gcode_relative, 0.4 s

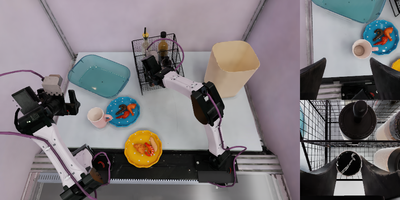R 456 8 128, 77 17 -61, 22 -98 0, 40. L 186 354 290, 81 -7 -58, -8 -100 1, 86. Camera -198 -23 943, 52 4 -86, 1 -100 -4

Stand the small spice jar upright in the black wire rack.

T1 G91 G1 X0.2 Y-0.1 Z0.7 A0.2 B-0.4 C0.1 S70.4
